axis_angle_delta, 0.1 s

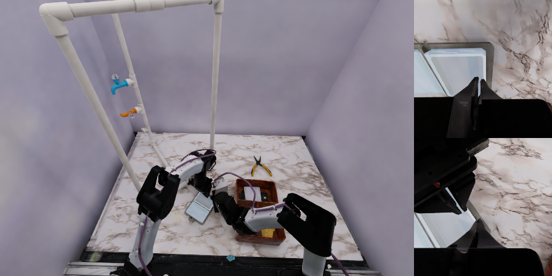R 310 29 29, 82 36 -45, 40 -92 0, 0. L 328 72 23, -1 1 -100, 84 -54 -1, 0. Camera -85 68 834, 71 0 -71, 2 -100 1

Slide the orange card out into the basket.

right position: -0.3 -0.3 -0.7; rotation: -0.73 0.68 0.02 1.6
left position: -0.4 0.4 -0.3; rotation: 0.63 0.77 0.08 1.4
